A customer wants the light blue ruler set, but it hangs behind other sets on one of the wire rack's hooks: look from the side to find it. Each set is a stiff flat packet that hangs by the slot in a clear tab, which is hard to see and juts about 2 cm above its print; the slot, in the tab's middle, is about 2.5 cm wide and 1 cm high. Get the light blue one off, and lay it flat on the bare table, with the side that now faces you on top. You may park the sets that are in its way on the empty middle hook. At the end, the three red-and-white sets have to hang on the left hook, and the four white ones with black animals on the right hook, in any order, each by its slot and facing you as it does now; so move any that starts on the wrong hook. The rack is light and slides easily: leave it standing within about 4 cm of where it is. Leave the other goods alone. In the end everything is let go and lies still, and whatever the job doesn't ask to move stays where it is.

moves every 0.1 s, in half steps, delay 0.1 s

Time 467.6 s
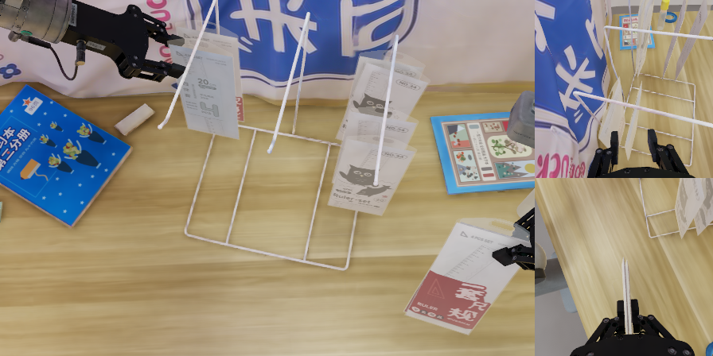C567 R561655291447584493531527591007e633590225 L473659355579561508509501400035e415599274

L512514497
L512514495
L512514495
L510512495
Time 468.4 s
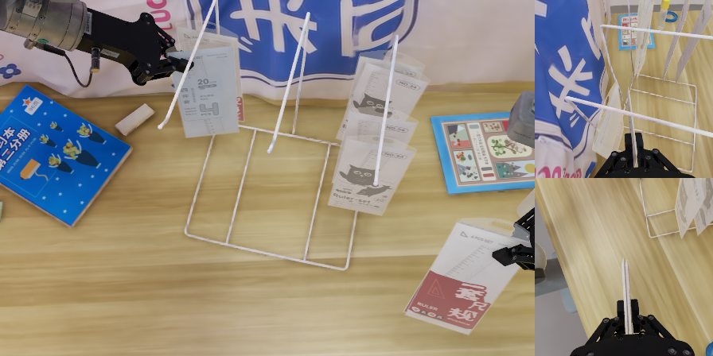C567 R561655291447584493531527591007e633590225 L476662354579561508509501400004e416600274

hold
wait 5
L498498498
L496496498
L496494494
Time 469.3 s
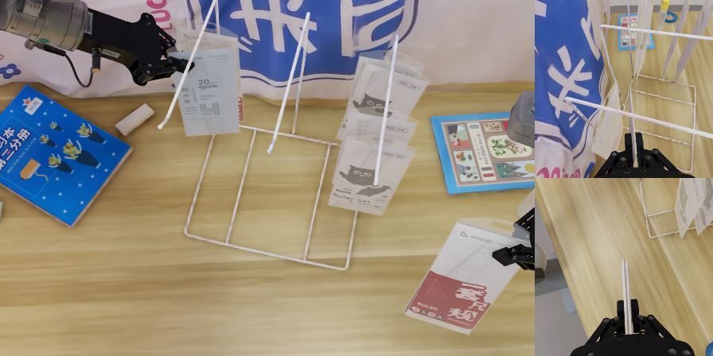C567 R561655291447584493531527591007e633590225 L476662354579561507509500400004e416600274

L493494492498500502496
L488492473496500502496
L485490453496500502496
L478488439494498502496
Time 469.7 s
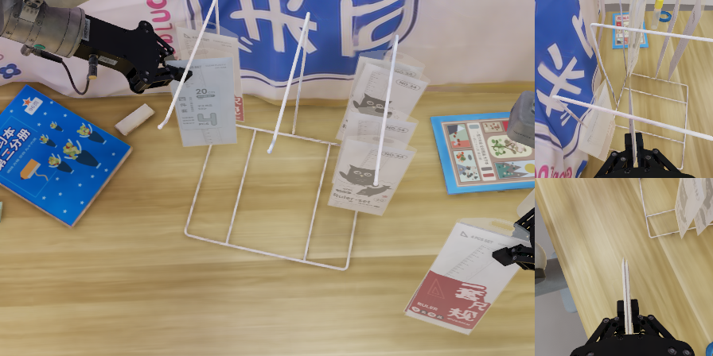C567 R561655291447584493531527591007e633590225 L475661349578562505509497400004e412598272

L477486433494500500496
L485488457
L485488459498500500496
L484488445496500502496
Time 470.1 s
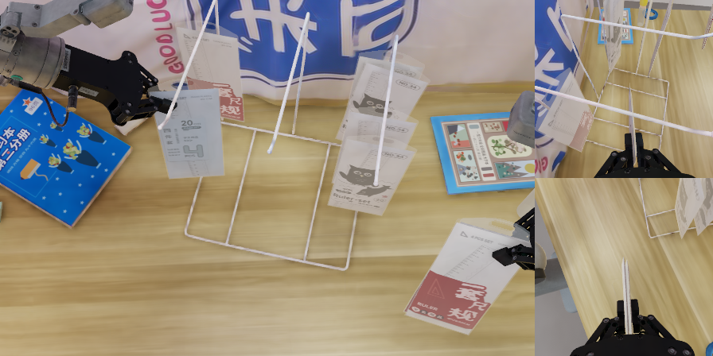C567 R561655291447584493531527591007e633590225 L471660337578563502508493401004e403594264

L485488461
L490488471496498500496
L490490469494498500496
L488490471494500502496
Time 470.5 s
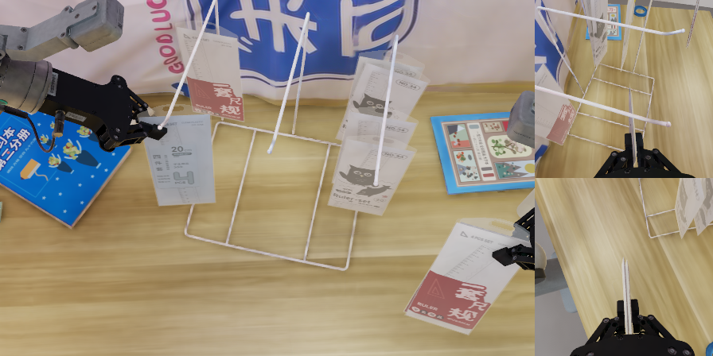C567 R561655291447584493531527591007e633590225 L469659328577564500509489401004e397592257

L490488477492500503496
L493484480492500501496
L493482482494500500496
L493480482496498500496
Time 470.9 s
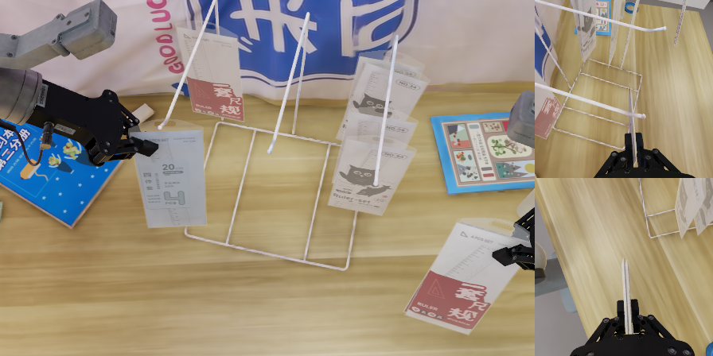C567 R561655291447584493531527591007e633590225 L467658323576565495509482402004e395590254

L491478481498498500496
L488480467494496500496
L489484457490494501496
L486494447484488499496
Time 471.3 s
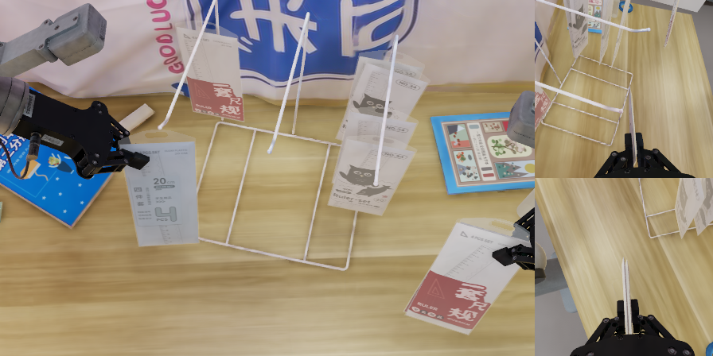C567 R561655291447584493531527591007e633590225 L465655318575566493511478403004e393589250

L486504441476482498496
L483522461472478498496
L483534483472480498496
R486500495 L481544489470480500496
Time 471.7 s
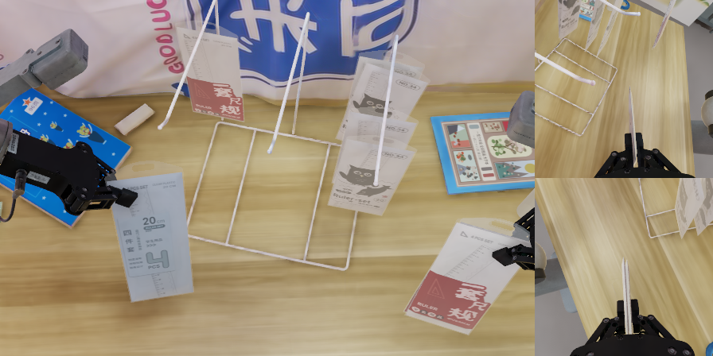C567 R561655291447584493531527591007e633590225 L462658307577564491523459411004e388591242

R473500492 L479546491470478500496
R453500485 L481544491470478500496
R437502484 L481546491470478500496
R429502491 L483540493474482500496e498524504
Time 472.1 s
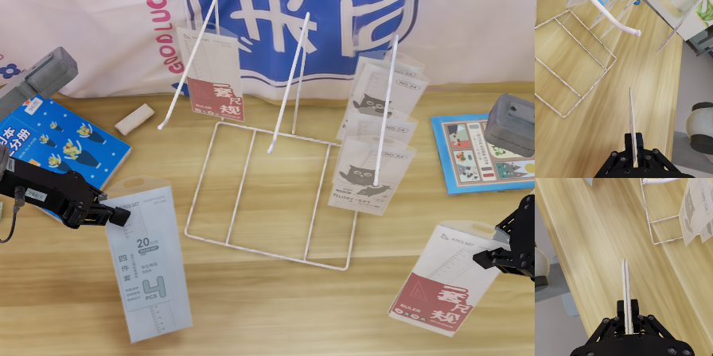C567 R555655290446584494532527591007e633589226 L459666305578561488534443425004e388593243

R428502501 L484536495478484500496e498524502
R432504505 L488528497480486499496
R432504505 L486528497480486499496
R430504509 L488528495480486499496
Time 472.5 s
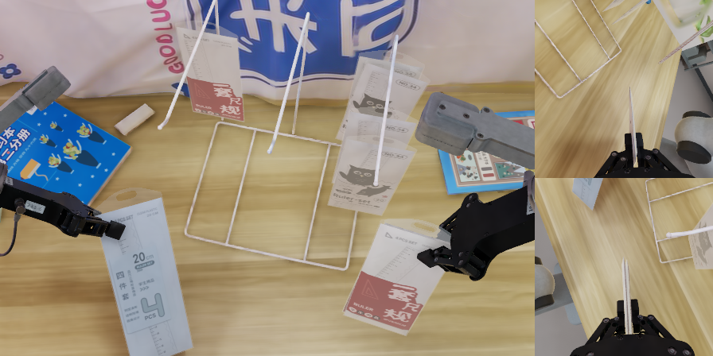C567 R539654290446584494532527591007e628586236 L456674303580559487542429443004e389597245

R429504513 L485532493480486501496
R458504507 L492518499490492501496
R458504507498496500494 L492518499490490501496
R443502514 L490524499484486499496
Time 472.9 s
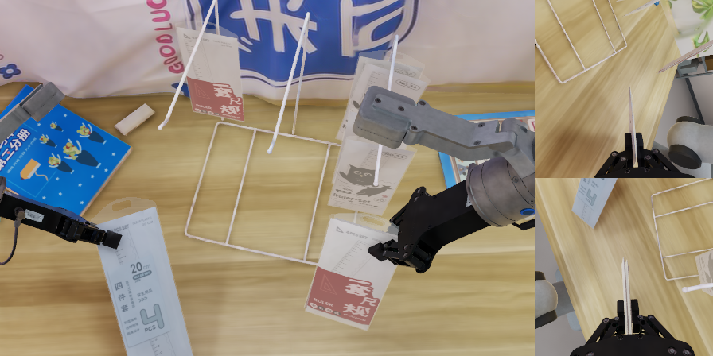C567 R528655292446584493531527591007e623584245 L454679301581557486546424454004e389599246

R429502513 L485532493480486499496
R456502507 L492518497488492501496e500516500
R456502507 L492518497488492501496e500518498
R441502514e455486541 L490522501484486499496
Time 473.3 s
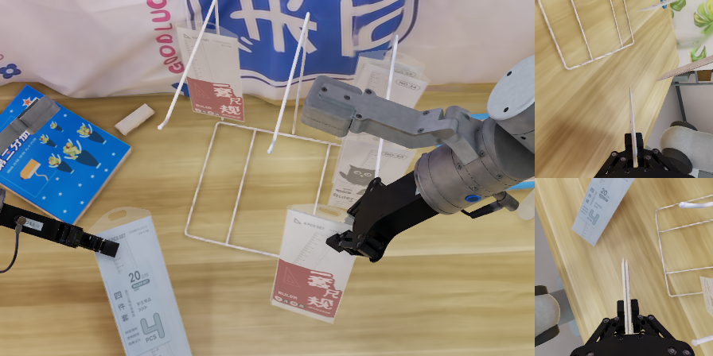C567 R516655295446584493530528591007e616582255 L452684300582555486549419469004e390602247

R429502513e445484548 L486530497480486499496
R461502509 L492516499490492501496
R457502509 L492518497488492501496
R441502514 L488522497482488499496
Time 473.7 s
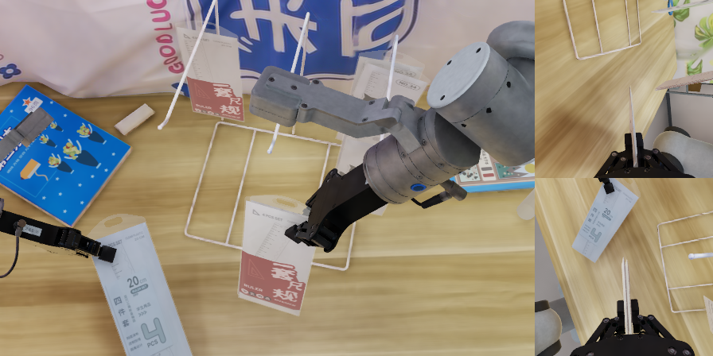C567 R506655297446584493531528591007e607581262 L450689299583554486551416482004e390604248

R427502513 L486532495480486499496
R456502507 L492518497490490501496
R454502507 L492518497488492501496
R441500514 L488522497482488499496
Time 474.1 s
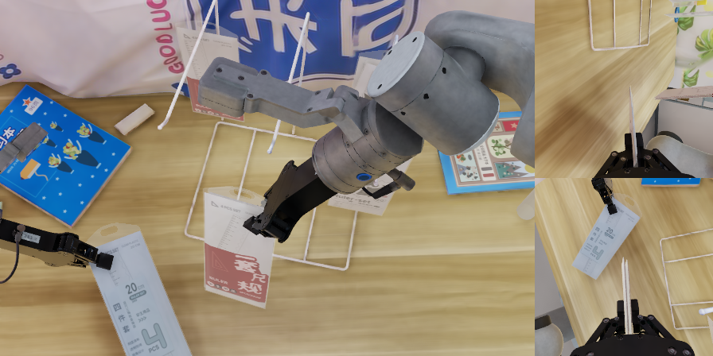C567 R495655300446584492530528591007e598580268 L448694298584552487552415496004e391607249

R427500513 L488532495480486499496
R456502507 L492520497490492501496
R459502515 L492520497488492501496
R448502530e439496520 L488524497482486499496
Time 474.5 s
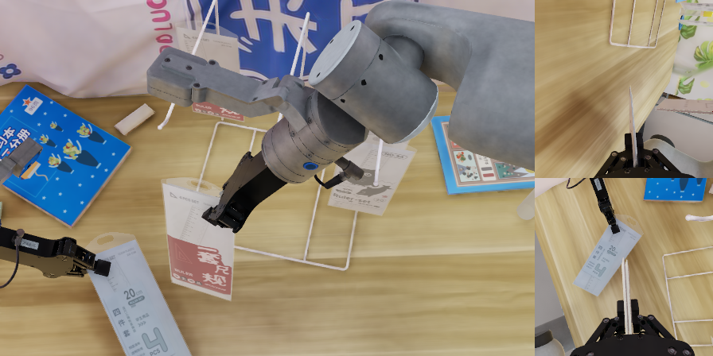C567 R484655303446584493530527591007e589581273 L447698297586550487551415510004e393610251

R440500528e433496519 L485530493480486501496
R465502518 L490518497488492501496
R479502521 L494516498492494501496
R482504527 L494520500490492501496
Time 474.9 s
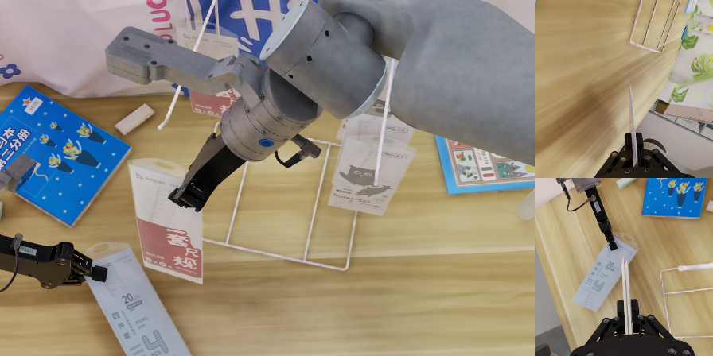C567 R475655308446584492530528591007e579580276 L445703296587548488550417524004e394613252

R482504527 L492522499490492501496
R485504521 L494516498492494501496
R489504517 L494512498494496500496
R497504512 L496512502496496500496
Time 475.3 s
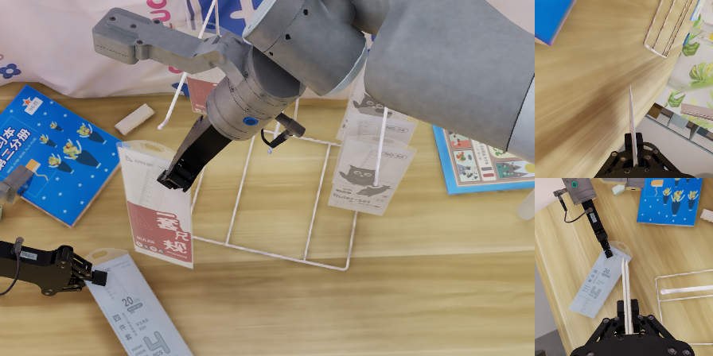C567 R472655313446584492530528591007e574581277 L444707295587548489549419532004e395615253

R501504512 L498512502496496500496
R503506514e488494499 L498514502
R503506512e488494499 L498514502496498500496
R503502514 L498514502
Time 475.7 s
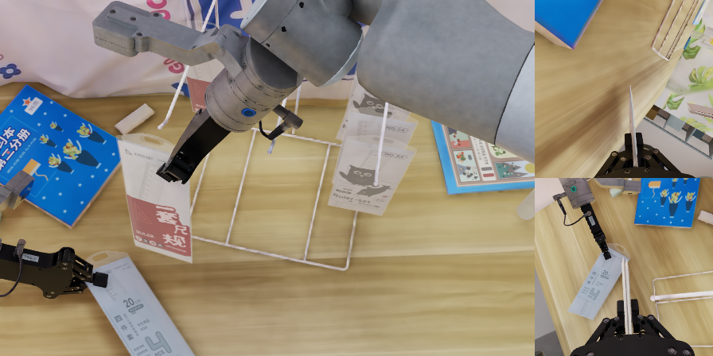C567 R471655315446584492530528591007e572581277 L444709295587547490548419535004e396617254

R501500510 L498508502498498500496
R500502504 L498504502
hold
hold
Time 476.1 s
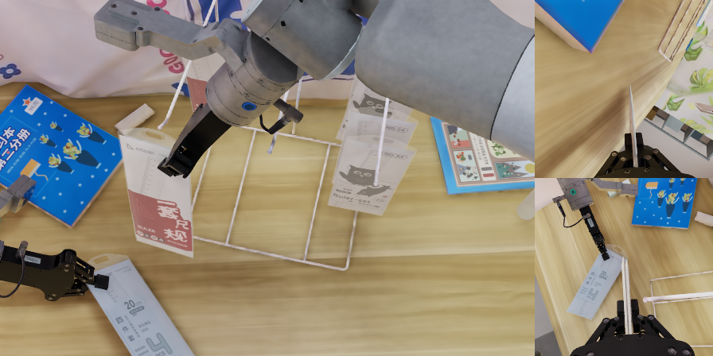C567 R472655317446584492530528591007e571581277 L443711295587547489548420537004e398619255

L500498504
L500498504
hold
hold
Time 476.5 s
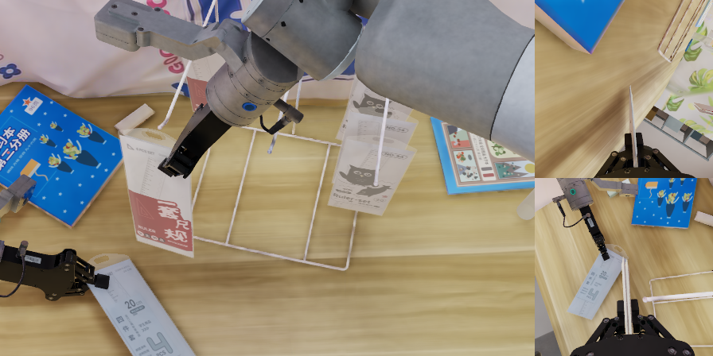C567 R472656317446584492530528591007e571581277 L444711295587547489548420537004e398619255

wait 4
R503502508 L498502500500500500540
R505506514 L498504500500500500540
R505508516 L498506498501500508532
R505508514 L498506496501500516512
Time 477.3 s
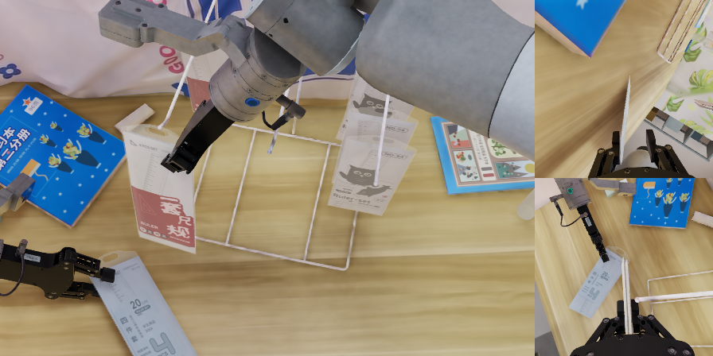C567 R472656318446584492530528591007e570581278 L443712296587549490549421537036e397618255

R503510514502498500494 L496498500503500520500
R503510516506498498494 L496498498504500524500
R505510514506500498494 L489496493505500518500
R505508516508500497494 L483496487503500512500
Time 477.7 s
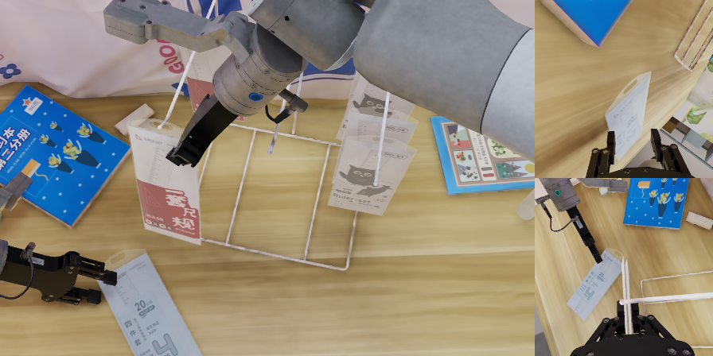C567 R473658321447584494530525592007e569582278 L442713295578562491561429535042e393612251

R507508516508500497494 L473502480501500514500
R505508516508500497494 L466502476503500516500
R505506516510500497494 L468478478503504518500
R505504518510500497494e508510501 L475456482503510518500
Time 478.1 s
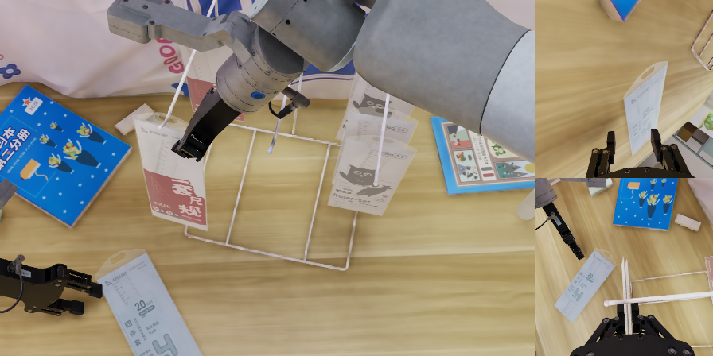C567 R474660325448586499530519593007e569582278 L436713290570571491569436534042e389608245

R508502524510498497494e504514504 L495446518507518516500e488478479
R506502530508498499494 L507448544507524518500e505484514
R504500524 L515462541507516510500
R506502526506498500494 L517478547507514508500
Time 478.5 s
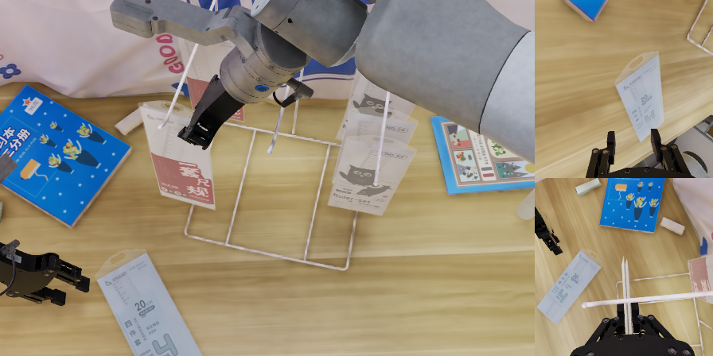C567 R476661330450586504529512595007e569584278 L434704293559579485580445523042e388603243

R509504535510496497494 L518488557505518514500
R511504539510496497494 L525484572505520514500
R508502532508498499494e494514504 L523484571505518514500
R506504526506498500494e496516504 L521486569505518514500
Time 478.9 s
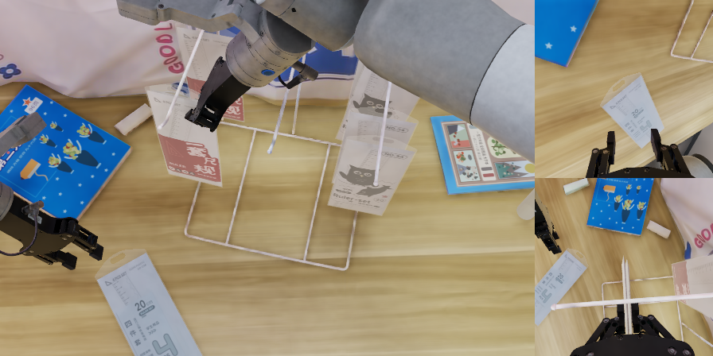C567 R478661337451587508527506596007e567585279 L438701304549585481587452511042e394601254

R503502518 L520486561505516512500e559476568
R501500512 L511492537503510508500
R500500504 L504494530503508508500
L506496530501510508500
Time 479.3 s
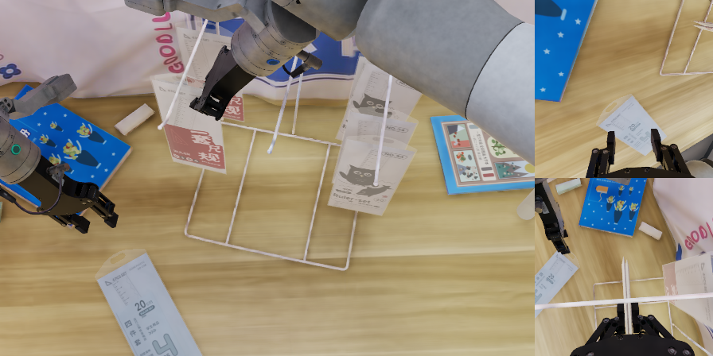C567 R479661341450586509526504597007e567586279 L441699315542588479591458501042e403598265

L510494531503510508500
L504496526502506506500
L503496518500504504500
Re504512502 L501498510
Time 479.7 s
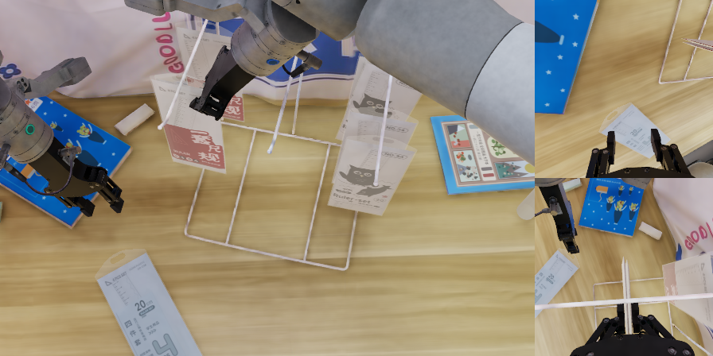C567 R479661341450586509526504597007e567586279 L443698320537590478592461496042e410596270

Re506514502 L503498510500504504500
L501498512
L505496516502504502500
L501498514502504504500
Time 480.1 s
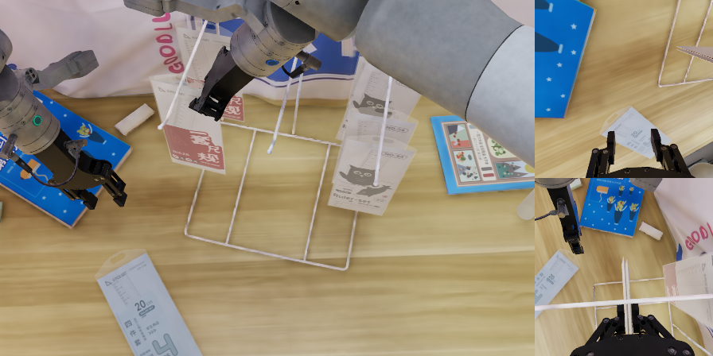C567 R478662340450586509526504596007e567588279 L444697322535591477593463493042e414595273

L505498512
L502498506
hold
hold
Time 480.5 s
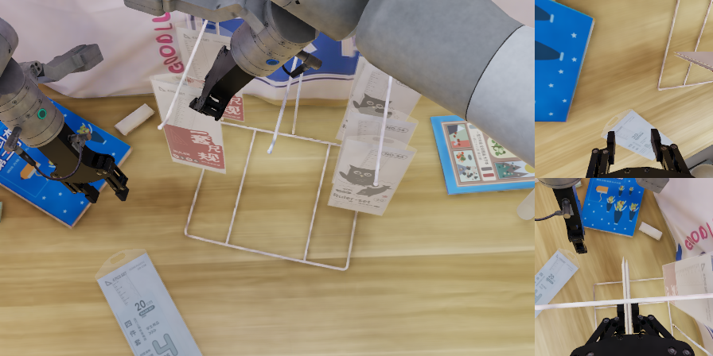C567 R478661340450586509526504597007e567588279 L444697324533592477593464492042e416594274

hold
hold
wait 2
R500502500502500498515
R500504500502500498515
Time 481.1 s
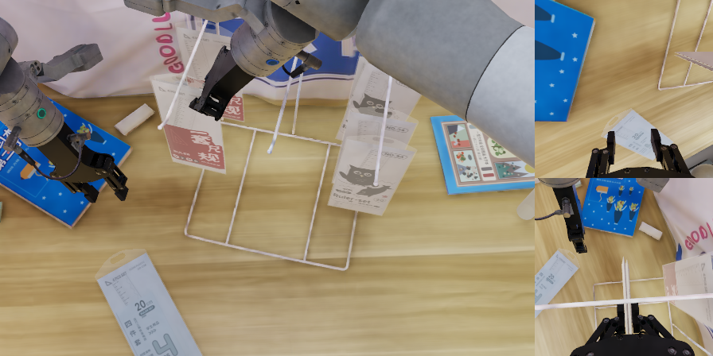C567 R478662340451586510526504597008e567588279 L444697324533592477593464492042e416594274

R500502500500500500512
hold
R506492500
R510482499
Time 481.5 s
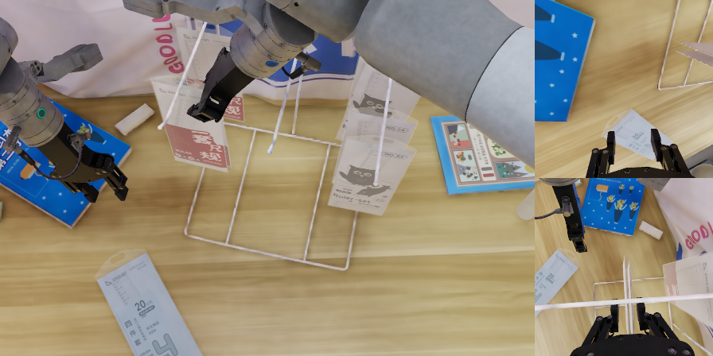C567 R479662340451587509526504597021e568588279 L444697324533592477593464492042e416594274

R520462499
R524452498
R532438500e535478491
R538430495e541474487
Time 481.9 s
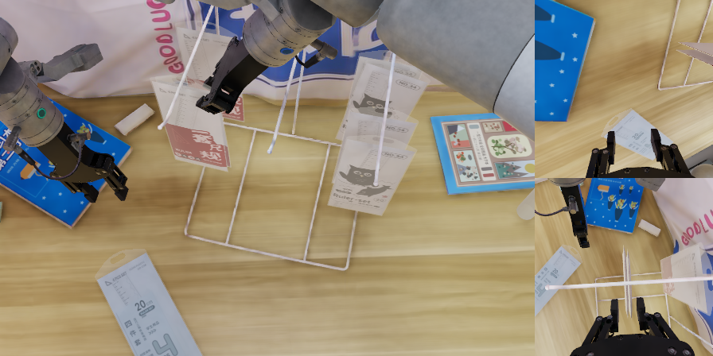C567 R483654339451587509526504597021e572584278 L444697324533592477593464492042e416594274

R535424484
R530424474
R520432469
R516442471
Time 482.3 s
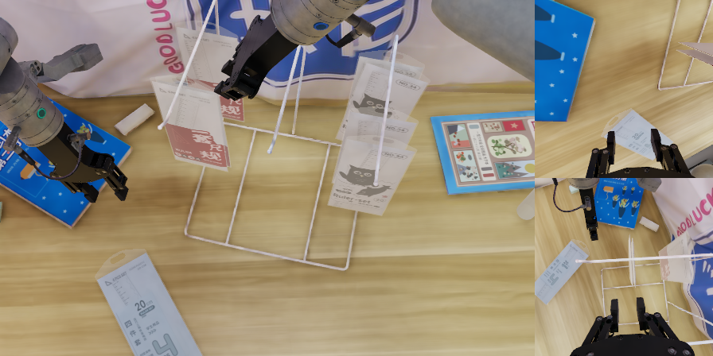C567 R489640335451587509526505597021e580578275 L444697324533592477593464492042e416594274

R513458479
R509470487
R506486494
R502494500
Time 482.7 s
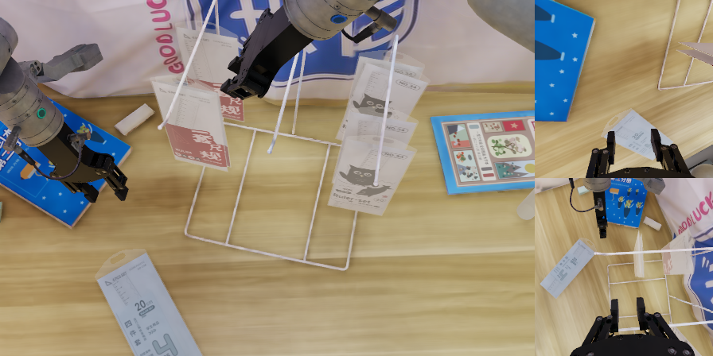C567 R491633330451587509526504597021e584574272 L444697324533592477593464492042e416594274

hold
hold
hold
hold
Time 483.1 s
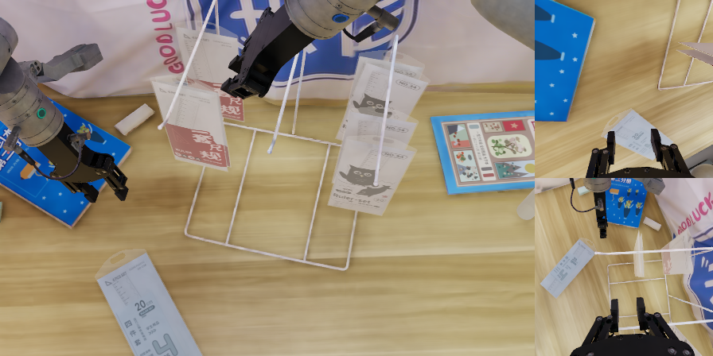C567 R491632330451587509526504597021e584573272 L444697324533592477593464492042e416594274

hold
hold
hold
hold
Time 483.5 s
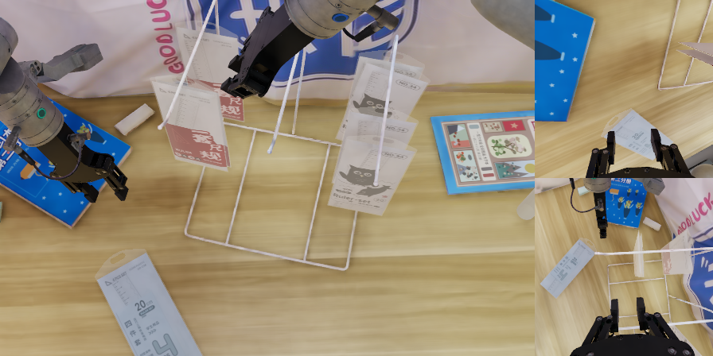C567 R491632330451587510526504597021e584573272 L444697324533592477593464492042e416594274

hold
hold
hold
hold
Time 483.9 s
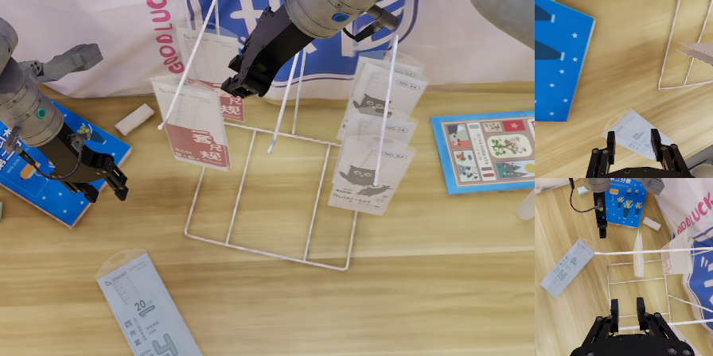C567 R491632331451587510526504597021e584573272 L444697324533592477593464492042e416594274

done
